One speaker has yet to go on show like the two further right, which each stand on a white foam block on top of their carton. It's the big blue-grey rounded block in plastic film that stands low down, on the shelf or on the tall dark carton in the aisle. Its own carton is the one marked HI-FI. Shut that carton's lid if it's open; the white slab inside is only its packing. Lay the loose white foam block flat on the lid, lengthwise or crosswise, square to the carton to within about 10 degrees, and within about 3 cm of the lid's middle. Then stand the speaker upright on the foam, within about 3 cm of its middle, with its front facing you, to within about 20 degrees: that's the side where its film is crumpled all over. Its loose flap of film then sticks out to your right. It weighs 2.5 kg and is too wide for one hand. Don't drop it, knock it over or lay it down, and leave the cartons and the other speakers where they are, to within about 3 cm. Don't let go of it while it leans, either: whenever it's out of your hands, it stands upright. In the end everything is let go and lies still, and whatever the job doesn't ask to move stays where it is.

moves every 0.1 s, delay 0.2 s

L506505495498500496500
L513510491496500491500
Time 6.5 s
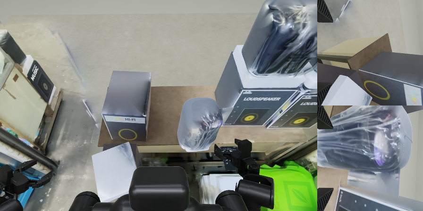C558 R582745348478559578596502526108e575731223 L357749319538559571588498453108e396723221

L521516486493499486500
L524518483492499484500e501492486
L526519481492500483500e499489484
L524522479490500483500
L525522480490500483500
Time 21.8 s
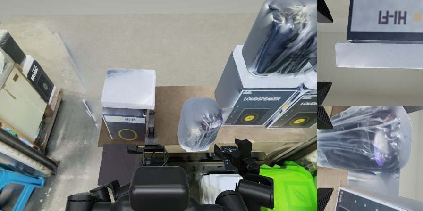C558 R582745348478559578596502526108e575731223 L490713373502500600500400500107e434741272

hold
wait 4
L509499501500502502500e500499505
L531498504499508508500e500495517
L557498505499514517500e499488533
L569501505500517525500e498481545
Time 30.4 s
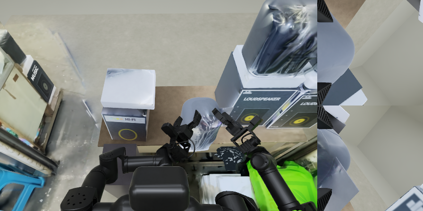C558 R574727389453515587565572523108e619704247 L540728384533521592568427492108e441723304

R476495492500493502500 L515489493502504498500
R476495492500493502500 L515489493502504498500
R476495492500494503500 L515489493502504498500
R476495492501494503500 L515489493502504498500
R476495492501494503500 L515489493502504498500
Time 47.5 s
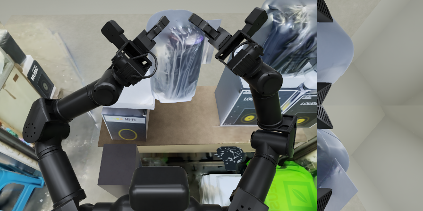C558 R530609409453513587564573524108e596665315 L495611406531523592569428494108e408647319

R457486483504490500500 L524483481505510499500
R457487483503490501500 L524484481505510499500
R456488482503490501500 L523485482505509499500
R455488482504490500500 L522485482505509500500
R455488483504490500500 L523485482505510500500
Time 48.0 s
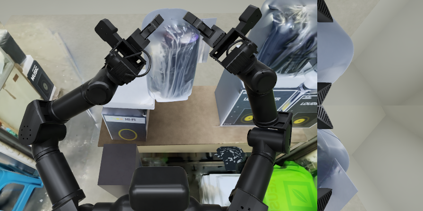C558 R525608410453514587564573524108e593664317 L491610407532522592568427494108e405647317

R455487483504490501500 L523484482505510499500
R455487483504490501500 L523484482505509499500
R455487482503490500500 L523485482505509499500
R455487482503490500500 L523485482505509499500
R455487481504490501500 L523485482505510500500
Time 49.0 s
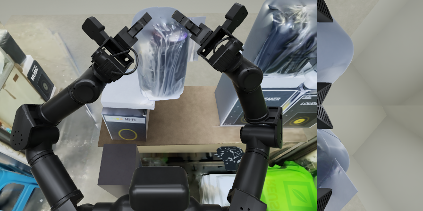C558 R516608412452514587565572524108e587663321 L482610408531522592569427494108e399649314

R455488482503491500500 L524486482504510500500
R455488482503491500500 L525486482504509500500
R455487481504490501500 L524485483505509499500
R455487480504490501500 L524485483505510499500
R454488480504490501500 L523485483505510499500
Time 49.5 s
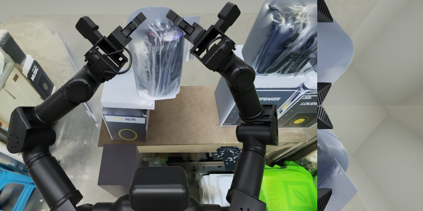C558 R511608413453514587565572523108e583663322 L477610409531522592569428494108e396650313

R454488481504490500500 L524486483505509499500
R455488481504490500500 L524486484505509499500
R457488480504490501500 L526486483504510500500
R457487480504490501500 L526485483504510500500
R456487481504490501500 L525485483505510499500
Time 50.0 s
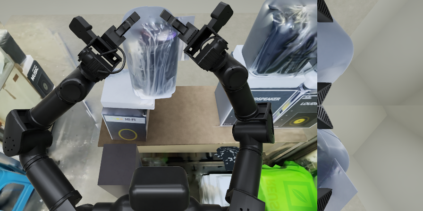C558 R506608414453514587565572524108e580662323 L472610410531522592569428494108e393650311

R454488481504490501500 L524485484505510499500
R454488480504490500500 L524486484505509499500
R455488480504490500500 L525486484504509499500
R455487480504490501500 L525486483504510499500
R455487480504490501500 L525486483505510499500
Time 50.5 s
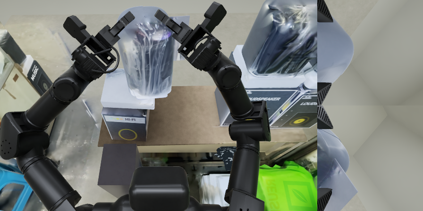C558 R502609415452514587565572524108e577662325 L467611411531522592569428494108e390651309

R455486479504490501500 L525485484505510499500
R455486479504490501500 L526486484504510499500
R455486479505491501500 L526486484504510499500
R456486479505491501500 L527486484505510499500
R456487478504490501500e491491502 L527487485504510499500
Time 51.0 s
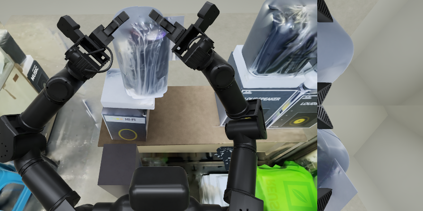C558 R497609416452514587565573523108e574662325 L463611411532522592569428493108e388652307

R455487478504489501500e491490501 L526487485504510499500
R455487478504489500500 L527486484504510499500
R456486479504490500500 L528486484504510499500
R454486478504490501500 L526486485504510499500
R454486478504490501500 L526486485505510499500
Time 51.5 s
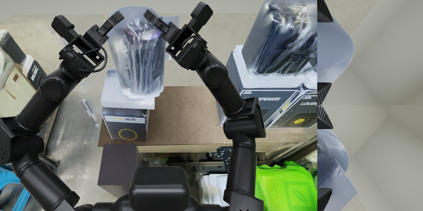C558 R492610417452514587565572524108e572660326 L458611412532522592569428493108e386653305

R454486478504490501500 L526486485505510499500
R455486478505490501500 L527486485504510499500
R455485477505490501500e491489501 L527486485504510499500
R455486477504490501500e492488500 L527486485504510499500
R456486477504490500500 L530486484504510499500
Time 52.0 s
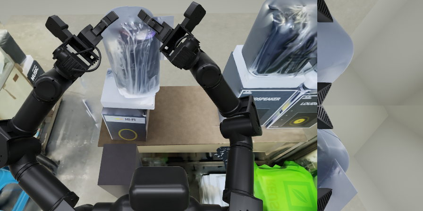C558 R487610417452514587565573524108e568659327 L453611413532522592569428493108e384653304

R457485478504490501500 L531486484504511499500
R456485477504490501500 L529486485504511499500
R454485477505490501500 L527485486504510499500
R454484477505491501500 L527485486504510499500
R454484476504490501500e490487500 L528485485505510499500
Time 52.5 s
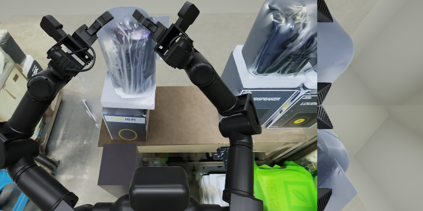C558 R483611418452515587565572524108e567657327 L449612414532522592569428493108e382654302

R455484476504490501500e491485499 L528484485505511499500
R456484476505490501500 L530484485504511499500
R456485477505491501500 L530485485504511499500
R455485476504490501500 L529484485504510499500
R454484476504490501500 L528483486504510498500
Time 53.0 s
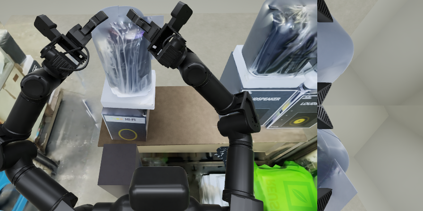C558 R478611419452514587565573524108e565654327 L444612415532522592569428493108e381654301

R456484475504490501500e490486499 L531483485504511498500
R460488474505490501500e495489499 L534487484505511499500
R465492474505490500500 L539490483505511499500
R467495475504491500500 L542495483504511499500
R467496476504491501500 L541496483504511499500
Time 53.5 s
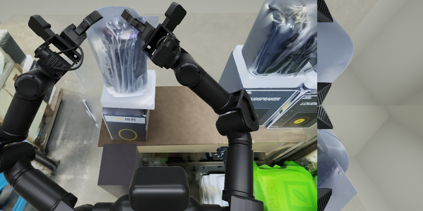C558 R473612420452514587564573524108e563652327 L439613416532521592569428493108e379655299

R468496475504491501500 L541496483504511499500
R468496475504491501500 L542495483504511500500
R469495477504491500500e500496499 L541494484504510500500
R470496478503491500500e500494499 L540495485504510500500
R471494478503492500500 L539496485503510500500
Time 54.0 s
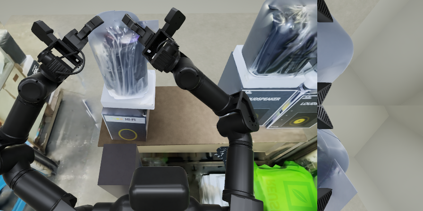C558 R473616420452514587564573524108e564655327 L439618415532522592568427494108e378657298

R500500500500500500500 L500500500500500500500
R500500500 L500500500500500500500
R500494499 L508496497
R501494499 L509496496
R499495498 L508496496
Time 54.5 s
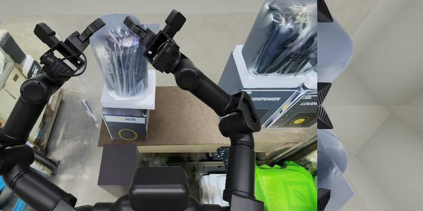C558 R475619421453515587565573522108e566655327 L440619415532522592569428493108e378658297

R499499499 L508496496
R499499499 L508496496
R499499499 L507497497
R499499499 L507497497
L505497496
R500499499 L503497496
R502500500 L501497497
R502500500 L499497497
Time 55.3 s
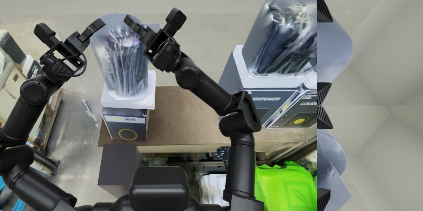C558 R475617421453515587565573523108e566654326 L440619415533521592569428492108e377658297

R507497500 L494495497
R510495500 L490492497
R516493493 L485491490
R517494485 L484492482
R516497475 L488494472
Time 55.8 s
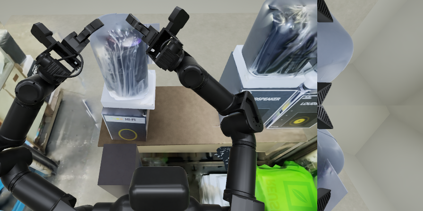C558 R478616420453516587565573522108e568654326 L439618413535521591569428490108e376657295

R515500469 L492496466
R510501475 L494497473
R509501478 L495498476
R509502478 L496500476
R509500479 L495499478
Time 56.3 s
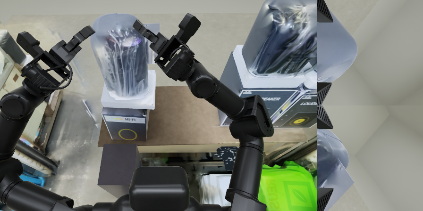C558 R484615408453515587565572523108e576656324 L434616400535521591568428490108e370659286

R507501483 L496499482
R504501490 L497499489
R504501492 L497498491
R505502492 L497498491
R504501492 L496498491
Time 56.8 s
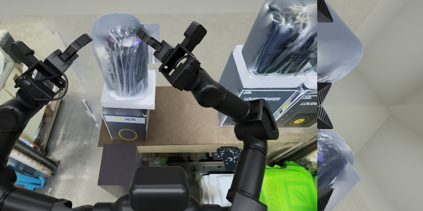C558 R487615400452515587565572523108e581658323 L434617391535521591569428490108e367660279

R503501494 L497498493
R503501495 L497498494
R503502496 L497498495
R503502496 L496498495
R503501496 L497498494
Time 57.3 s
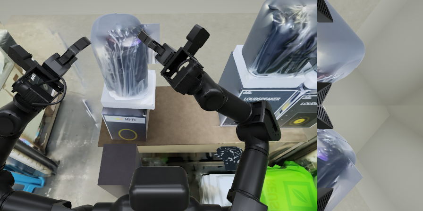C558 R489615396452515587565572523108e582658322 L433617387535521591569428490108e366660276

R503501496 L497498495
R502501498 L498498497
L498498499
L498498500
L497498500
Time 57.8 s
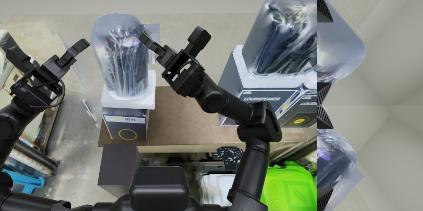C558 R490615394452515587565572523108e583659322 L433617385535521591569428490108e366661275

L498498500
L498498500
L498499500
hold
hold
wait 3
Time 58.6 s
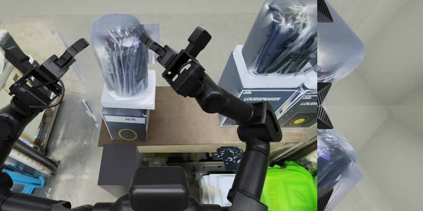C558 R490615395453515587565573523108e583659322 L432616385534521592568428491108e366661275

hold
hold
hold
hold
hold
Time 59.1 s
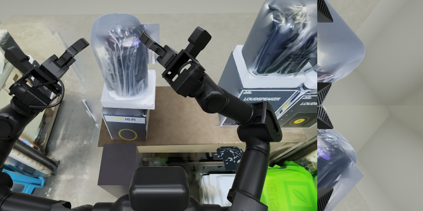C558 R490615395453515587565573523108e583659322 L432616385534521592568428491108e366661275

hold
hold
hold
hold
hold
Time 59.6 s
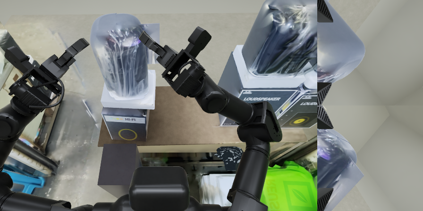C558 R490615395453515587565573523108e583659322 L432616385534521592568428491108e366661275

done
